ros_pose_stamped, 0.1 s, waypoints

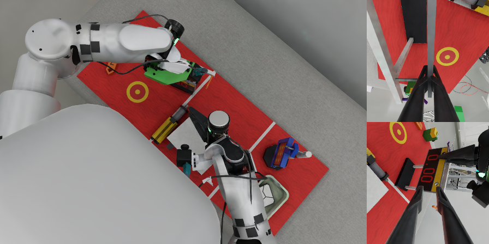R 262 51 172, 14 90 -42, 31 36 88, 18. L 298 175 144, 0 1 -100, -95 -32 0, 5. Camera 168 -14 795, 11 11 -99, 69 -72 0
right_pose: {position: {x: 0.2619, y: 0.0514, z: 0.1720}, orientation: {x: -0.170, y: -0.824, z: -0.539, w: 0.024}}
right_gripper: {position: 0.0177}
left_pose: {position: {x: 0.2979, y: 0.1753, z: 0.1445}, orientation: {x: -0.813, y: 0.582, z: 0.006, w: 0.004}}
left_gripper: {position: 0.0049}

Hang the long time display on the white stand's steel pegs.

right_pose: {position: {x: 0.2620, y: 0.0513, z: 0.1719}, orientation: {x: -0.169, y: -0.824, z: -0.540, w: 0.025}}
right_gripper: {position: 0.0192}
left_pose: {position: {x: 0.3016, y: 0.1753, z: 0.1445}, orientation: {x: -0.812, y: 0.584, z: 0.002, w: 0.002}}
left_gripper: {position: 0.0000}
